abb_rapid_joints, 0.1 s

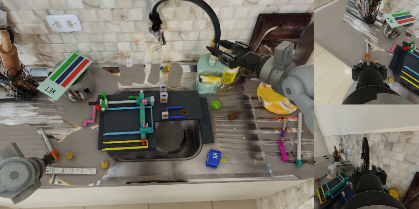R joints -110 -27 72 90 101 -12 -24, 658 -260 366, 74 60 -29, 63 -78 -1, 39. L joints -95 -24 145 -135 -165 -7 -57, 388 315 82, 42 12 -90, 54 -83 14, 15. Camera 126 -62 952, 48 -2 -88, -4 -100 0
T_ROB_R: MoveAbsJ [-110.4,-26.5,72.0,89.6,101.5,-11.7,-24.1], vmax, fine, tool0;
T_ROB_R: g_MoveTo 38.5;
T_ROB_L: MoveAbsJ [-94.7,-23.8,145.1,-134.6,-164.9,-7.4,-56.8], vmax, fine, tool0;
T_ROB_L: g_MoveTo 14.6;

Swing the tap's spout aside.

T_ROB_R: MoveAbsJ [-110.7,-27.0,72.0,89.2,101.5,-11.5,-24.4], vmax, fine, tool0;
T_ROB_R: g_MoveTo 37.7;
T_ROB_L: g_MoveTo 14.2;
